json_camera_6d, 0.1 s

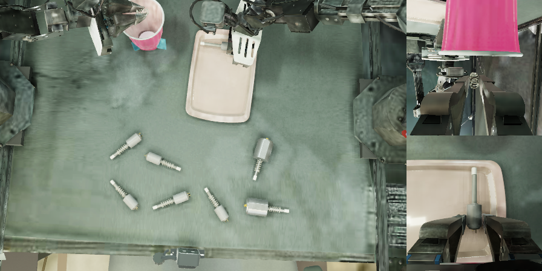R 64 -210 962, -34 12 93, 14 -97 18, 21. L -130 -253 837, 91 -23 36, -31 -93 19, 11. Camera 930, 0 -19 -98
{"right": {"position": [0.064, -0.210, 0.962], "rotation": [-0.930, -0.191, -0.314, 0.140, -0.974, 0.179], "gripper": 0.021}, "left": {"position": [-0.130, -0.253, 0.837], "rotation": [-0.291, 0.278, 0.915, -0.306, -0.934, 0.186], "gripper": 0.011}}

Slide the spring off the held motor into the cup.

{"right": {"position": [0.067, -0.207, 0.966], "rotation": [-0.932, -0.191, -0.308, 0.139, -0.973, 0.185], "gripper": 0.008}, "left": {"position": [-0.129, -0.253, 0.837], "rotation": [-0.290, 0.279, 0.915, -0.306, -0.933, 0.187], "gripper": 0.034}}
